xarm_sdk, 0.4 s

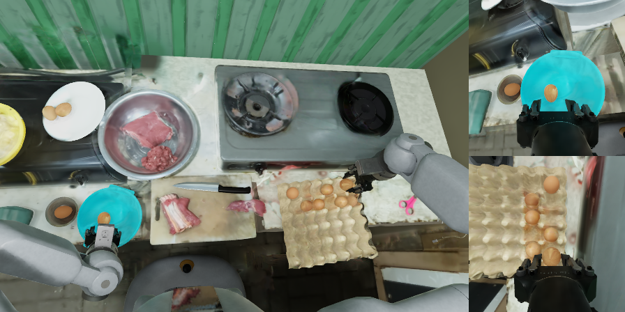R 365 -526 215, 0 1 -100, 100 9 0, 41. L 265 268 101, 44 20 -87, -8 -96 -26, 54. Camera 147 20 1137, 32 -17 -93, -6 -99 16
right.set_servo_cartesian([365.1, -526.1, 215.3, -179.9, -0.5, 95.0])
right.set_gripper_position(345)
left.set_servo_cartesian([265.0, 267.6, 100.8, -163.3, -24.3, -11.7])
left.set_gripper_position(449)

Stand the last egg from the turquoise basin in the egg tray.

right.set_servo_cartesian([366.8, -526.9, 210.1, -180.6, -0.2, 94.9])
right.set_gripper_position(259)
left.set_servo_cartesian([270.3, 270.2, 90.1, -163.7, -24.5, -10.8])
left.set_gripper_position(448)
